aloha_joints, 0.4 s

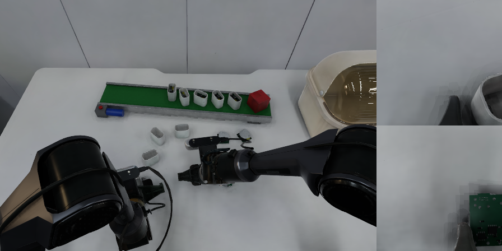R joints 55 121 -63 -44 31 85, 280 -24 19, 36 2 -93, 12 -99 3, 46. L joints -61 121 -25 -78 -50 -1, 249 193 17, 70 25 -67, 32 -95 -2, 62. Camera -13 33 677, 58 0 -82, -1 -100 0
[-1.064, 2.118, -0.433, -1.359, -0.867, -0.025, 0.62, 0.963, 2.109, -1.100, -0.761, 0.537, 1.476, 0.47]

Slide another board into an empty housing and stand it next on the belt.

[-1.059, 2.124, -0.434, -1.336, -0.897, -0.033, 0.55, 0.962, 2.108, -1.098, -0.763, 0.521, 1.484, 0.47]
